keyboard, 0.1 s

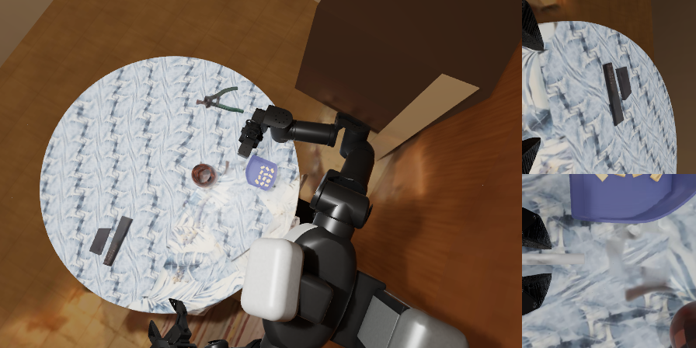R -61 1247 301, -20 97 -10, -91 -15 39, 27. L -363 1073 -344, -62 60 50, 63 0 78, 92. Camera 1281, 0 99 13, 100 0 0

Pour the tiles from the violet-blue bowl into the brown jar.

R> d2 r21 s2 z6
